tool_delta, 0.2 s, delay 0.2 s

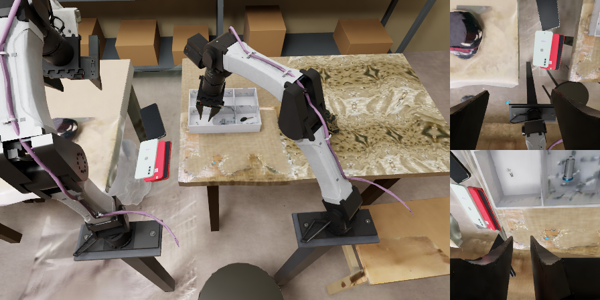R -52 670 573, -19 97 14, 97 20 -11, 23. L -339 473 498, -5 88 47, 100 1 8, 87. Camera 777, 1 83 55, 100 -1 0

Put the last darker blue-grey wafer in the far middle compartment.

R451537494488493490501 L500500500500500500501
